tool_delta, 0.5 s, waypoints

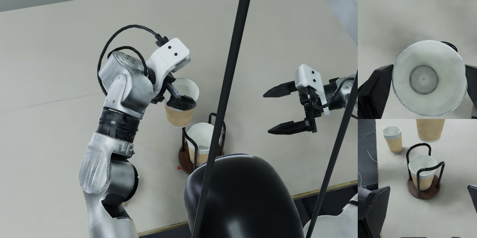R 183 698 526, -91 42 2, 2 0 100, 81. L 7 659 548, 58 73 37, 54 0 -84, 71. Camera 879, 0 81 59, 100 0 0

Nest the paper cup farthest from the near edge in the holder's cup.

R500500500500500500501 L519528517492501507495
